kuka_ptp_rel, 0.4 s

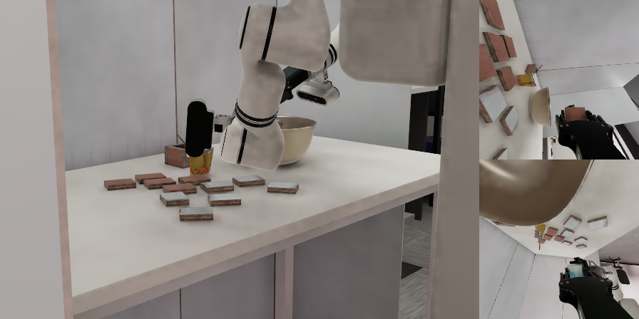R joints 32 114 -68 -49 79 89 69, 354 -43 170, 9 91 -41, -99 3 -15, 40. L joints -5 -122 -47 -44 -1 -58 84, 348 -13 174, 68 -73 9, -14 -1 99, 61. Camera -524 913 326, 68 -70 -21, -72 -70 0

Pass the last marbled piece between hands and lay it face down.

R: PTP_REL {A1 -0.47, A2 -1.23, A3 -3.30, A4 0.00, A5 3.00, A6 -1.54, A7 0.23}
R: GRIP(33.5)
L: PTP_REL {A1 -1.91, A2 0.82, A3 3.66, A4 0.33, A5 -5.70, A6 -0.15, A7 2.36}
L: GRIP(55.3)
